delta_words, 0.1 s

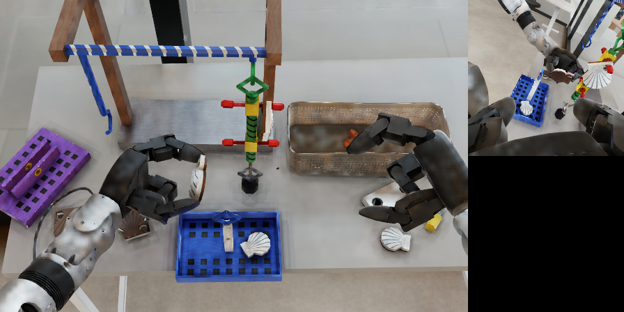R 134 520 311, -95 31 -2, -15 -38 91, 61, tips -25 62 126, -23 132 118, -53 60 56. L -68 603 363, 100 2 -7, 7 -7 100, 56, tips 5 49 129, 6 115 134, 42 40 58. Camera 702, -2 83 55, 100 2 0

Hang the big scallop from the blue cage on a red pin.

R right 0 tipaway 0 open 6i500499500m500500500 L right 3 up 12 away 9 tipaway 2 ccw 1 tipright 7 close 43i500500500
